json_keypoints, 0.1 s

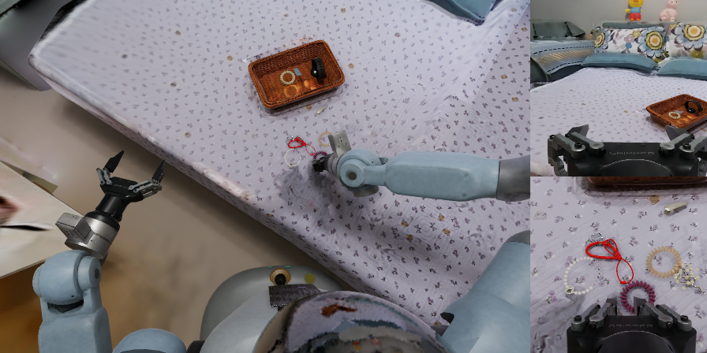R 482 -138 23, 43 14 -89, 30 -95 0, 23. L 419 318 264, 92 -29 -26, -29 -96 3, 104. Camera 123 46 926, 33 -2 -94, -5 -100 0
{"right": {"points": [429.5, -153.9, 129.5, 475.1, -116.9, 22.7, 488.2, -158.2, 22.8]}, "left": {"points": [308.6, 352.7, 295.2, 400.9, 258.8, 265.5, 437.1, 376.9, 262.0]}}

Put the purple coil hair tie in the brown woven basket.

{"right": {"points": [429.6, -154.2, 123.3, 474.9, -117.0, 16.4, 488.2, -158.7, 16.5]}}
